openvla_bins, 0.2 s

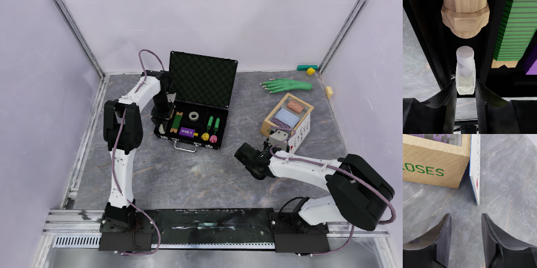R 305 69 840, 66 -43 61, 75 40 -53, 36. L -171 -31 964, 0 56 83, 97 20 -14, 21. Camera 859, -3 -49 -87

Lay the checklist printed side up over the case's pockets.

128 128 128 127 128 128 100 128 128 128 128 128 128 0
